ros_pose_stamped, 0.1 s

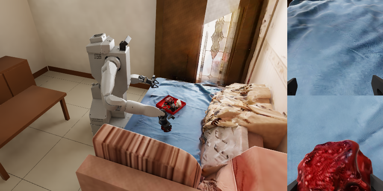R 579 -490 59, 25 19 -95, 61 -79 0, 72. L 445 244 73, 94 0 -34, -1 -100 -2, 89. Base. Camera 546 -1788 1302, -11 82 -56, 99 14 0
right_pose: {position: {x: 0.5786, y: -0.4898, z: 0.0592}, orientation: {x: -0.935, y: -0.317, z: -0.149, w: 0.051}}
right_gripper: {position: 0.0720}
left_pose: {position: {x: 0.4446, y: 0.2440, z: 0.0734}, orientation: {x: -0.817, y: 0.010, z: -0.576, w: 0.007}}
left_gripper: {position: 0.0893}
base: {forward: 0.0000, left: 0.0000, turn_left: 0.000}

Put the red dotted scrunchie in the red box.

right_pose: {position: {x: 0.5768, y: -0.4634, z: 0.0598}, orientation: {x: -0.932, y: -0.327, z: -0.148, w: 0.050}}
right_gripper: {position: 0.0667}
left_pose: {position: {x: 0.4446, y: 0.2442, z: 0.0734}, orientation: {x: -0.817, y: 0.010, z: -0.576, w: 0.008}}
